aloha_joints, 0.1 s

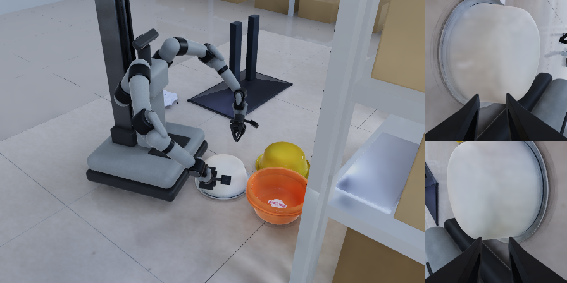R joints -55 48 -88 -77 104 34 -30, 361 -136 164, 4 77 -64, 10 -64 -76, 26. L joints -51 56 -81 -73 93 34 -42, 368 217 164, 10 -77 -63, -12 -64 76, 27. Camera 830 -1457 1333, -28 78 -56, 94 34 0
[-0.896, 0.984, -1.422, -1.268, 1.629, 0.592, -0.740, 0.30, -0.964, 0.845, -1.531, -1.338, 1.814, 0.586, -0.529, 0.29]

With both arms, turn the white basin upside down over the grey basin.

[-0.896, 0.984, -1.422, -1.268, 1.629, 0.592, -0.739, 0.31, -0.965, 0.848, -1.530, -1.336, 1.822, 0.590, -0.521, 0.30]
